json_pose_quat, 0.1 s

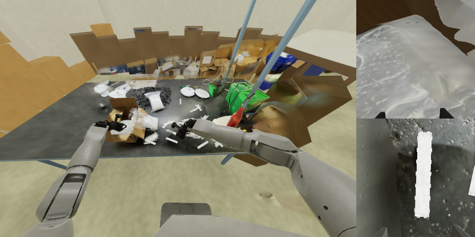R 618 82 122, 11 50 -86, 93 -35 -8, 45. L 699 568 149, 60 -23 -76, -37 -93 -1, 38. Base. Camera 162 58 863, 66 2 -75, 1 -100 -2
{"right": {"position": [0.618, 0.082, 0.122], "rotation": [0.183, -0.799, -0.539, -0.193], "gripper": 0.045}, "left": {"position": [0.699, 0.568, 0.149], "rotation": [0.062, 0.922, -0.175, 0.340], "gripper": 0.038}, "base": [0.000, 0.000, 0.000]}

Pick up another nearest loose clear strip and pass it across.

{"right": {"position": [0.629, 0.084, 0.108], "rotation": [0.181, -0.799, -0.537, -0.200], "gripper": 0.046}, "left": {"rotation": [0.062, 0.922, -0.176, 0.339], "gripper": 0.042}}
